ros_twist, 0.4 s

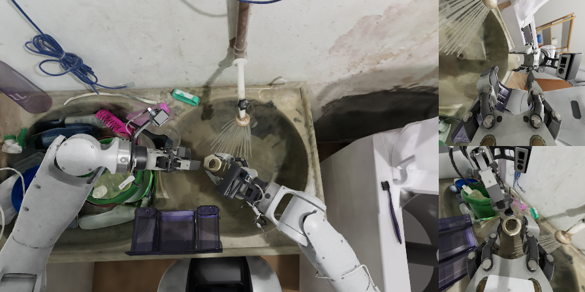R 391 11 213, 57 81 -17, 82 -54 16, 40. L 393 62 228, 0 -91 -41, -42 -38 83, 55. Camera 239 -2 854, 30 -1 -96, -3 -100 0

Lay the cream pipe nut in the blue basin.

right_twist: {linear: {x: 0.000, y: 0.000, z: 0.000}, angular: {x: 0.00, y: 0.00, z: 0.00}}
right_gripper: {position: 0.000}
left_twist: {linear: {x: 0.008, y: -0.063, z: -0.027}, angular: {x: 0.00, y: 0.00, z: 0.00}}
left_gripper: {position: 0.055}
